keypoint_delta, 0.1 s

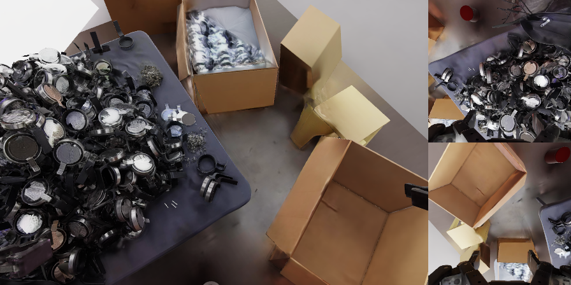R 392 459 134, -5 88 47, -99 2 -13, 75. L -321 461 40, -4 88 47, -99 2 -13, 88. Camera 881, 0 90 44, 100 0 0

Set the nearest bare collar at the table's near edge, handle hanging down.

R444538527495504466580507504
